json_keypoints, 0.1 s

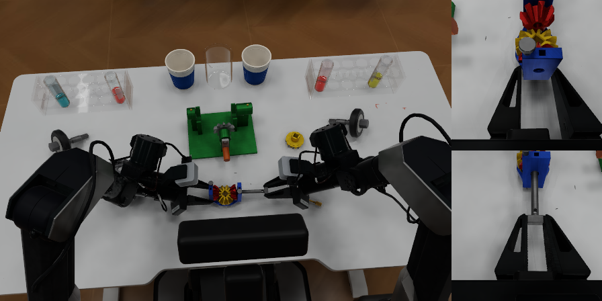R 273 -94 46, 4 83 -56, 100 -4 1, 16. L 279 47 27, -4 -86 -50, -100 5 -1, 28. Camera -31 16 819, 47 -2 -88, -7 -100 -1
{"right": {"points": [268.5, -193.6, 113.3, 255.6, -93.6, 45.8, 291.2, -95.0, 46.3]}, "left": {"points": [284.2, 150.1, 87.8, 255.5, 47.8, 27.1, 303.4, 45.4, 27.4]}}

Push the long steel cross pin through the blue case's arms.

{"right": {"points": [267.3, -185.0, 112.7, 261.5, -85.5, 45.0, 281.5, -86.2, 45.3]}, "left": {"points": [283.6, 150.7, 87.2, 268.5, 47.9, 26.4, 288.5, 46.9, 26.4]}}
